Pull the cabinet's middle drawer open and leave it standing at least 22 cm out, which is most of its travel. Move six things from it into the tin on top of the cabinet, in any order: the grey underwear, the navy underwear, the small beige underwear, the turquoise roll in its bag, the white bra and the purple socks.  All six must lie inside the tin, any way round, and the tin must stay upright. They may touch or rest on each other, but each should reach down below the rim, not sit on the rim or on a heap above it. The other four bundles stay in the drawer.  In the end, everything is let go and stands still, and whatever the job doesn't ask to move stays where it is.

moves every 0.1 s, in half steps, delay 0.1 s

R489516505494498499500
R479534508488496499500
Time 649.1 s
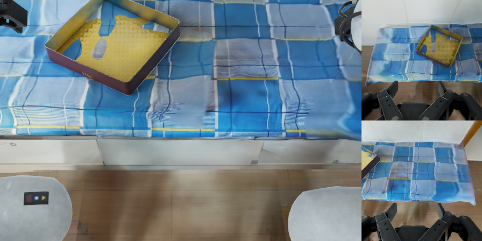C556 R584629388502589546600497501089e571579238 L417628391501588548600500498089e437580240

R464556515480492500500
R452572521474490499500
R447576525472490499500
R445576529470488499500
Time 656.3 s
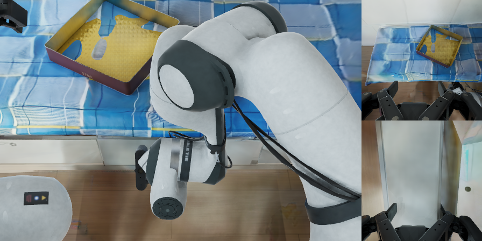C556 R495763412501558582500418558089e517608356 L417628391501588548600500498089e437580240

R498512504
R500510504
R500510502
R500510502
R500510502
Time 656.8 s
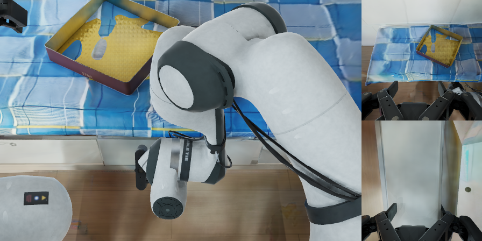C556 R494764412500558582500418558089e517609356 L417628391501588548600500498089e437580240

R500510502
R499508488
R501506472
R500504458
R500502442
R499500411490500499500
R497500383482500500500
R497498387482500500500
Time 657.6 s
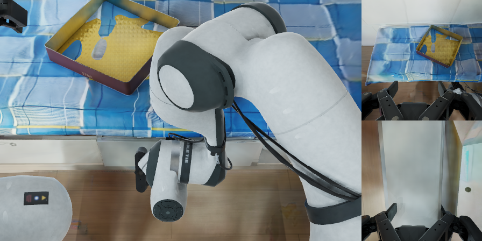C556 R494764410500558582500418558089e517609356 L417628391501588548600500498089e437580240

R500500500500500500500
R500500500
R501498510
R501498510
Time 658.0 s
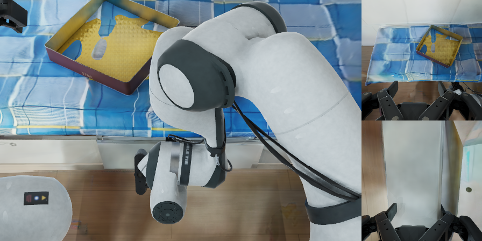C556 R494764409500559581500419559089e517608356 L417628391501588548600500498089e437580240

R501498510
R502496504
R502492500
R501490492
R501490486500500500500
R502490476498500500500
R501490468
R503490454494500499500
R502492440490500501500
R502494422486500501500
R501496410482502500500
R500496398476502500500
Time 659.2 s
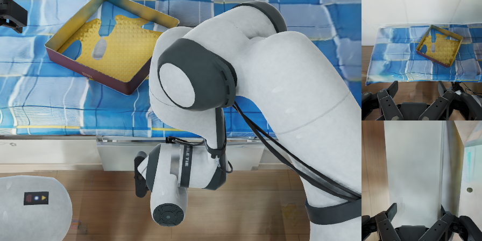C556 R494764404500561580499420561089e517606355 L417628391501588548600500498089e437580240

R499496389472502501500
R498496381470502501500
R496494377468502501500
R494494373468502499500
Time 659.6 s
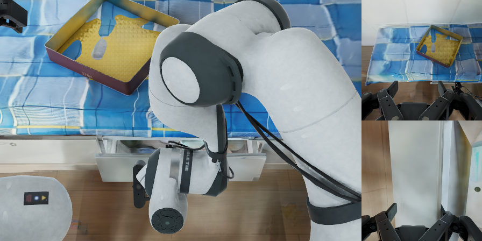C556 R494764394500568574500426568089e517603354 L417628391501588548600500498089e437580240

R495492369468500499500
R493490369468498499500
R493490367468498499500
R494488395474498497500
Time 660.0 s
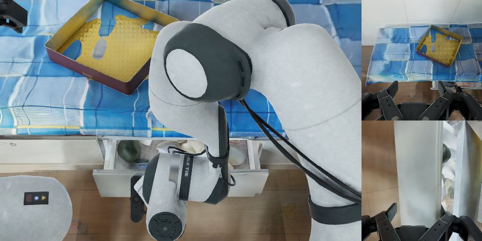C556 R493764379500577564501436577089e518599353 L417628391501588548600500498089e437580240

R494488397474498497500
R496484397474500497500
R500482414478500498500
R501480408478500498500
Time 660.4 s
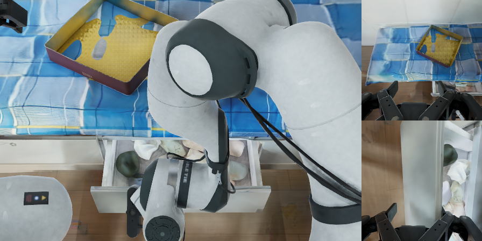C556 R492764364500585553501447585089e519597352 L417628391501588548600500498089e437580240

R502478400476500498500
R502478414480500498500
R503476406478500498500
R502476402478498498500
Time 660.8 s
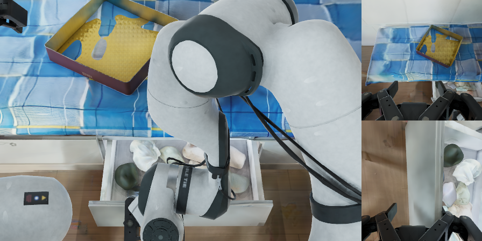C556 R491764354500589545501455589089e519596352 L417628391501588548600500498089e437580240

R503476424484500498500
R504476436488500499500
R505476448490500497500
R508476455494500497500
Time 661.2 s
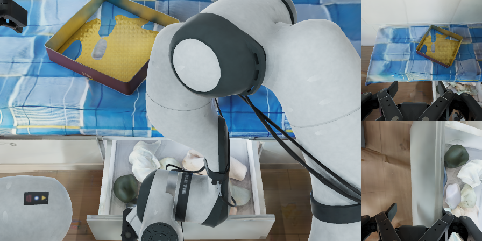C556 R491764343499593537500463593089e519595351 L417628391501588548600500498089e437580240

R508476457494500497500
R509466467
R508454479496502498500
R513428493490502499500
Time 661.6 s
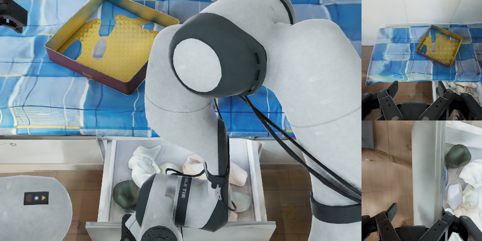C556 R491763338499594534500466594089e520594351 L417628391501588548600500498089e437580240

R515406508484500498500
R529384531480500498500
R543374552478500498500
R559374572480502498500
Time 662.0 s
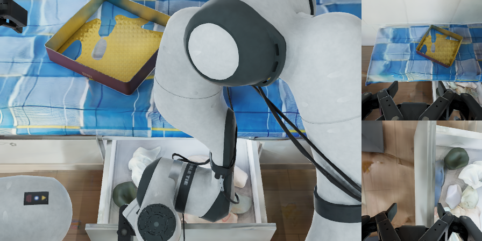C556 R490755338499597524500476597089e526587350 L417628391501588548600500498089e437580240

R572378585482502498500
R578384588484502498500
R578388584484500498500
R575390578486500499500
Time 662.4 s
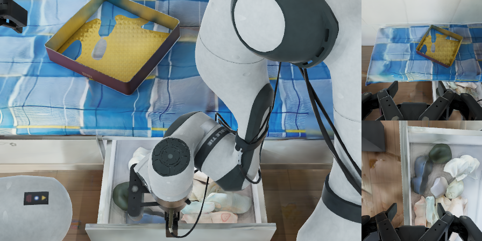C556 R497741351499599511501489599089e541575349 L417628391501588548600500498089e437580240

R575392574484498496500
R569406559488498497500e596424421
R566418545488498497500e584434426
R562440526494498495500
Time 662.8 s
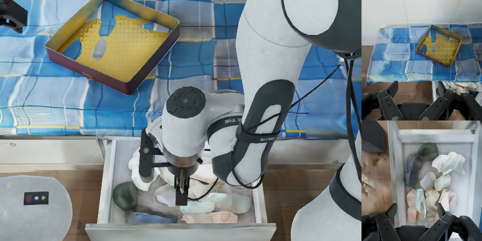C556 R502728364496600501501499600089e554566343 L417628391501588548600500498089e437580240

R558464504499498490500
R546482484501498488500
R534490479501498488500
R530490483501500490500
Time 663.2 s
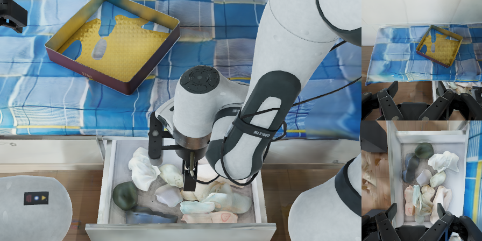C556 R505725367495600500500500600089e560563340 L417628391501588548600500498089e437580240

R531490487501500490500
R527488493503500490500
R518490498503500494500
R510492501
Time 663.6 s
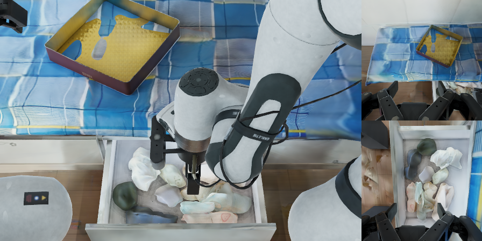C556 R508724365499600500500500600089e559562338 L417628391501588548600500498089e437580240

R504496502
hold
R498504502
R496504500
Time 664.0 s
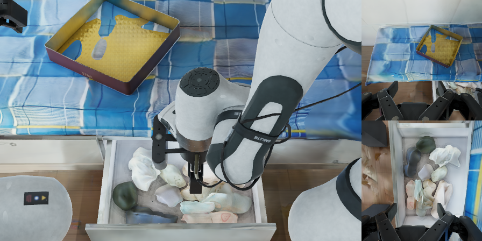C556 R509723365500600501500499600089e559560335 L417628391501588548600500498089e437580240

R496504500
R494504499
R494504499
R494504499
R494504499
R494504499
R494504501
R496502502
R496502504
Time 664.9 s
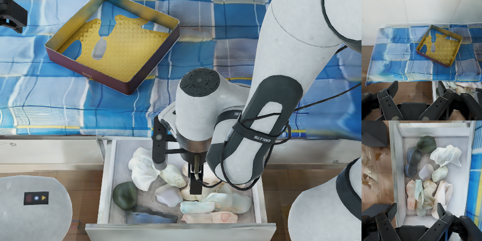C556 R509724365500600500500500600089e559561336 L417628391501588548600500498089e437580240

hold
hold
hold
hold
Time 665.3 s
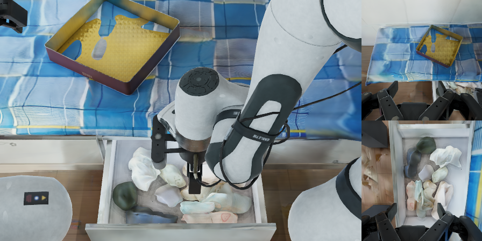C556 R508724365500600500500500600089e560561336 L417628391501588548600500498089e437580240

hold
R502492500496500504500
R502486500493500507500
R520490500486502517500
R542498498484504523500
R564520498488506523490
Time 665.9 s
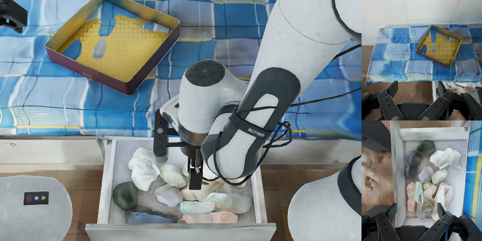C556 R509722367496600496500504600089e563561337 L417628391501588548600500498089e437580240

R573538497494508522490
R571548493498510520492
R567554491500508516494
R563554492501508512494
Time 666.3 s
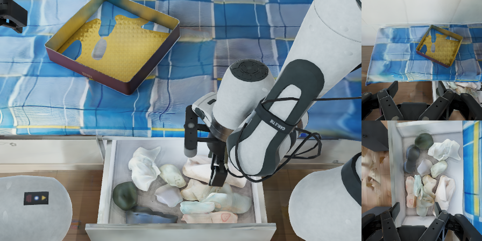C556 R522727369486599494505507600078e571564343 L417628391501588548600500498089e437580240

R561554496503506510495
R559558496504504502500
R559564496504504496500
R553564493503502492500
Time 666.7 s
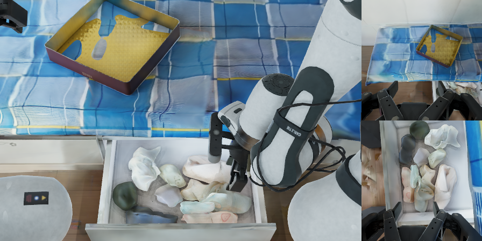C556 R534736369483598495509507599072e570569351 L417628391501588548600500498089e437580240

R532548497503502492500
R526546503503500490500e425540531
R524542504505500488500
R522540504505500486500
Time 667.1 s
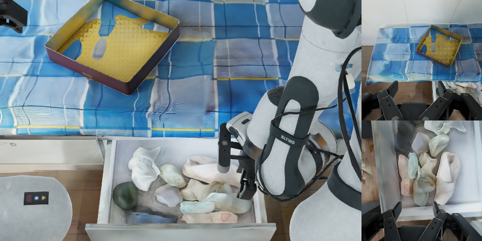C556 R541744368488599495509506599072e562575356 L417628391501588548600500498089e437580240

R516536502503502488500
R512532501503504490500e443532512
R510524503503504494500
R510518505505504494500
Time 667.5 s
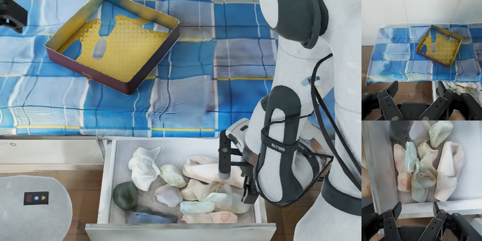C556 R544749367494600496509505599072e552580359 L417628391501588548600500498089e437580240

R512516505505502494500
R512514505505500494500
R510514503505500494500
R508514503505500494500
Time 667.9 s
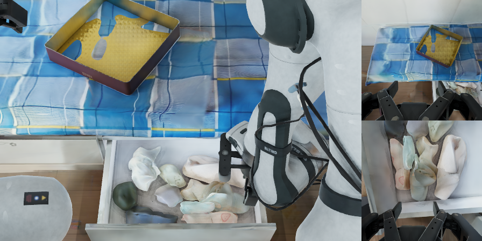C556 R546752367497600496510504599072e548583360 L417628391501588548600500498089e437580240

R506510503
R502506504
R502502504
R501498506
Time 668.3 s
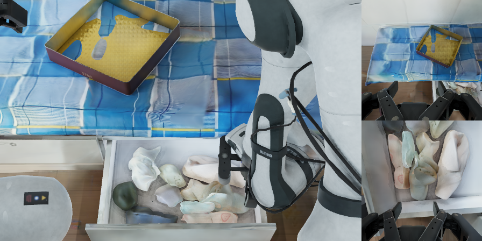C556 R547754367499600497510503599072e545584360 L417628391501588548600500498089e437580240

R501498506
R499496506
hold
hold
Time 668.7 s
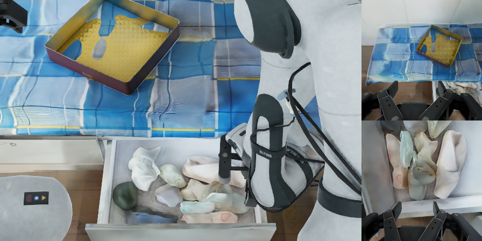C556 R547754368499600498510502599072e545585360 L417628391501588548600500498089e437580240

R500498496
R501498494
R503498494
R502498496
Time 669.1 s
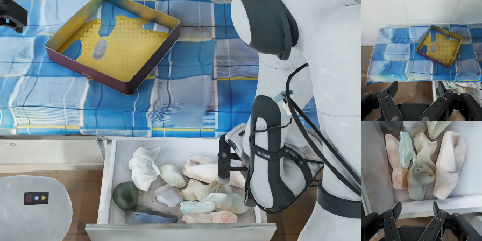C556 R546754368500600498510502599072e544585360 L417628391501588548600500498089e437580240

hold
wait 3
R496514500500504502500
R492532499502508502500
R492556497500508502500
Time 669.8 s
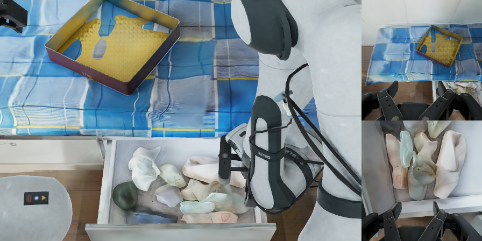C556 R547754368499600499512501599072e543587361 L417628391501588548600500498089e437580240

R490578495
R488586499
R488586503
R488578503
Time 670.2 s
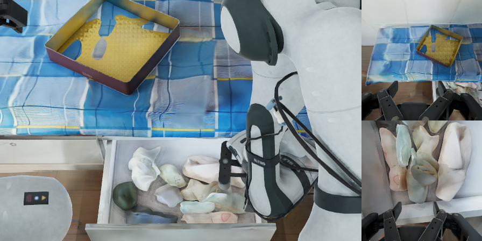C556 R547761367499600499513501599072e541594365 L417628391501588548600500498089e437580240

R485568505
R485552505
R485538505
R486526503
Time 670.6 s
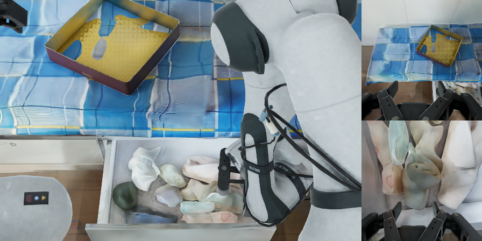C556 R547769367499600499513501599072e538603368 L417628391501588548600500498089e437580240

R484518502
R484514500
R484512500
R486512501500504502460e505508507
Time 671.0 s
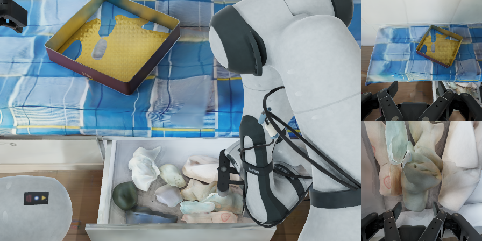C556 R547770367499600499512501599072e538605369 L417628391501588548600500498089e437580240

R486512501500504502460e505508507
R488510499500502502460
R494508499500500502460
R502504502500500502460
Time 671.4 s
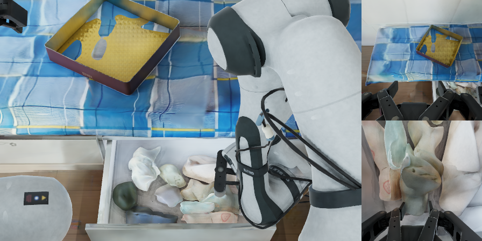C556 R545771367499600499514501599048e537605369 L417628391501588548600500498089e437580240

R502502502500500500460
R504502502500500500460
R502502500500498500460
R502502500500498500460
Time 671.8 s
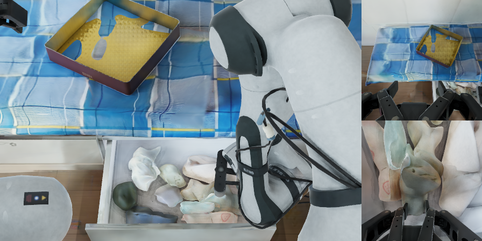C556 R545771367498600499514501599040e538606369 L417628391501588548600500498089e437580240

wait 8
R502500500
R502498500
R502480500500502496490
R502462498503502494490
R502438498505502490490
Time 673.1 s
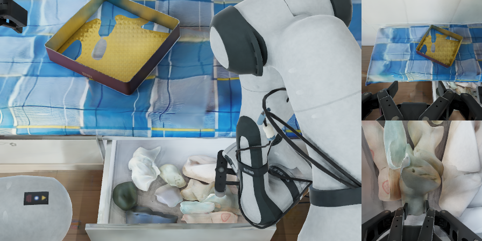C556 R546772368498600499514501599040e538605369 L417628391501588548600500498089e437580240

R500416496507502489490
R494392495505504488490
R491376491503504488490
R487360491499508490490
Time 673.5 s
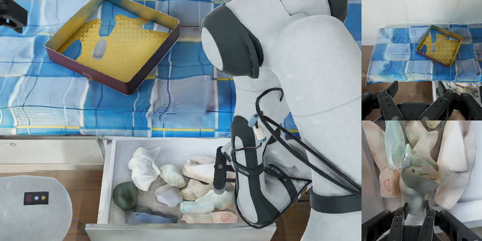C556 R546765369502600503514497599040e535599364 L417628391501588548600500498089e437580240

R483348490497510492490
R479340490495512493490
R477336490494514495490
R469328487490514495490
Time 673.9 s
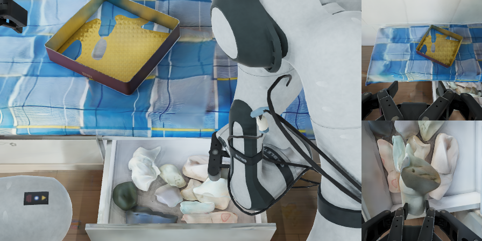C556 R543749371506600502516497599040e538580352 L417628391501588548600500498089e437580240

R461322486487514493490
R468360481490512495490
R464356482488512497490
R464354478486512495490
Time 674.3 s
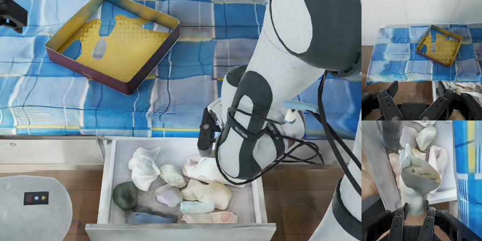C556 R538730374510599497520501598039e550562333 L417628391501588548600500498089e437580240

R451348491484502494490
R437342510484490496490
R423350529486474499490
R412364540486462501490
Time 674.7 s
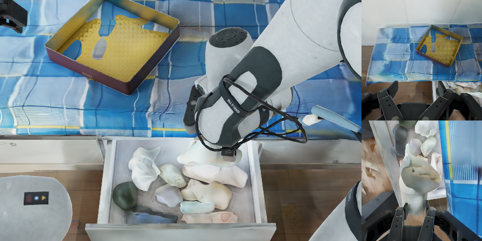C556 R531711375512599490519507598039e559554319 L417628391501588548600500498089e437580240

R407380547488454503490
R404394555486450501490
R420416558488454501490
R431436564490458501490
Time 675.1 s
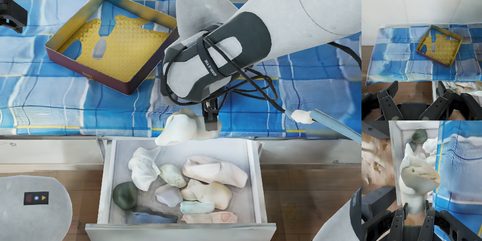C556 R517694384512599489496512599039e561553314 L417628391501588548600500498089e437580240

R443454565492462499490
R451466568492464499490
R455472572494466499490
R456474576494466499490
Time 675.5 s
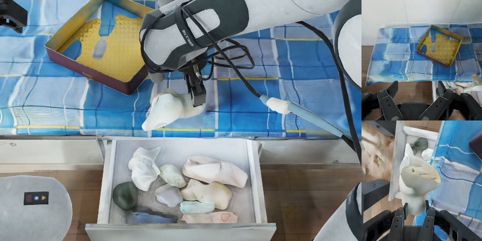C556 R508687397512599490473513595039e556555320 L417628391501588548600500498089e437580240

R469478553494476499490
R474482558496478500490
R477482566496476500490
R474482578498472502490
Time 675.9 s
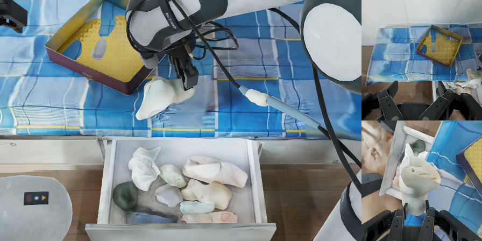C556 R503686406512599492461512591039e552558325 L417628391501588548600500498089e437580240

R480482562496478500490
R479486566498478502490
R479488570498476502490
R476488580498472502490
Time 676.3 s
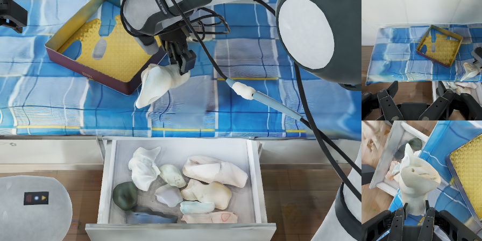C556 R500685419511599495447510584039e548562332 L417628391501588548600500498089e437580240

R480488564498478502490
R477488568498478502490
R473488572498476502490
R470488579498472504490
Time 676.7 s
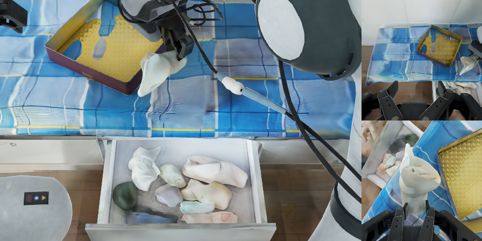C556 R497685431509600498436508576039e545566338 L417628391501588548600500498089e437580240

R474488564498478504490
R473488566498478504490
R473488572498474504490
R470486579498472504490
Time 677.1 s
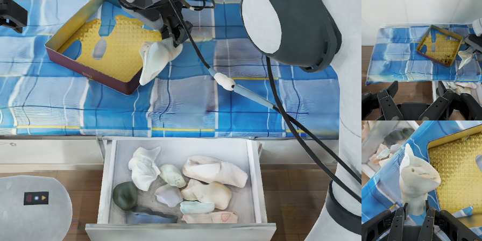C556 R494686442507600500426505567039e542571345 L417628391501588548600500498089e437580240

R474486564496478502490
R471488568498478502490
R469488573498476504490
R466488581497472506490
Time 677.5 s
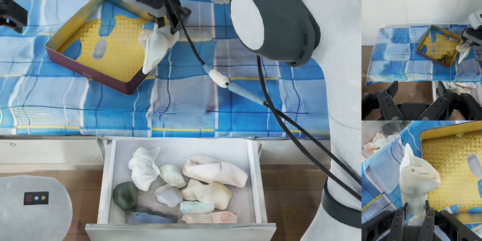C556 R492686452505600502418503558039e541577351 L417628391501588548600500498089e437580240

R471488566498478504490
R472488564498480504490
R472488556498482502490
R471486549498484502490
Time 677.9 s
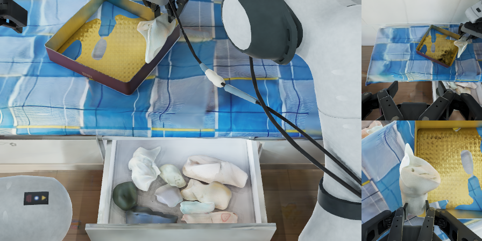C556 R489687463502600503412500547039e539585358 L417628391501588548600500498089e437580240

R474486544496486502490
R476486536496488502490
R479486528496490502490
R482488520498492502490
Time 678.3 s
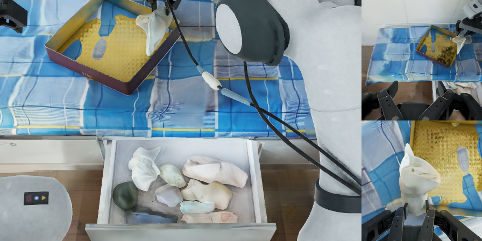C556 R487687471501600504408499540039e538592363 L417628391501588548600500498089e437580240

R483490514498494502490
R485490509
R485490507496496502490
R485490507496496502490
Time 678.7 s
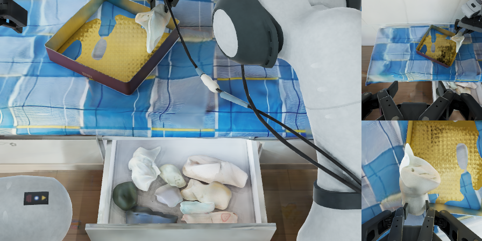C556 R486689475500600504407498536039e538597365 L417628391501588548600500498089e437580240

R488488501
R488486497
R489482491
R489480489
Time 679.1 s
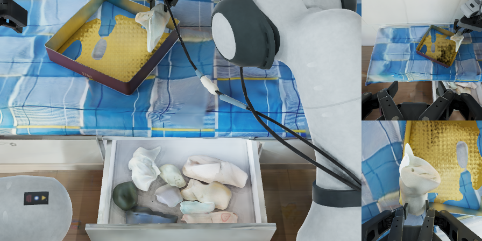C556 R486690476499600505406497535039e538599367 L417628391501588548600500498089e437580240

R491480487
R491480487
R493482489
R495488491
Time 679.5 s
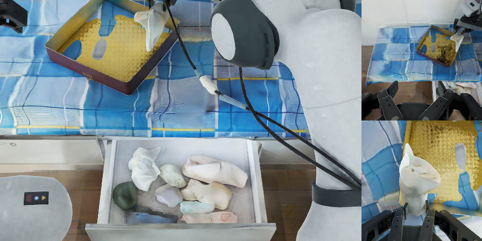C556 R485689476499600503406498534039e538600367 L417628391501588548600500498089e437580240

R498494496
R500498496
hold
hold
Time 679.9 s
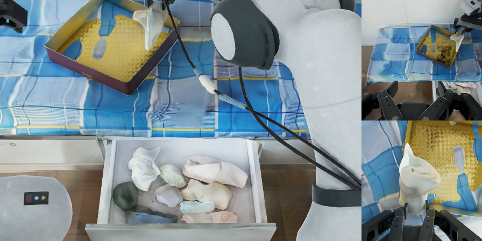C556 R484687475499600502406498534039e538600367 L417628391501588548600500498089e437580240

R504512498500508498490
R506526499498514498490
R506552499498512498490
R506574499500510498490
R504580502502506498490
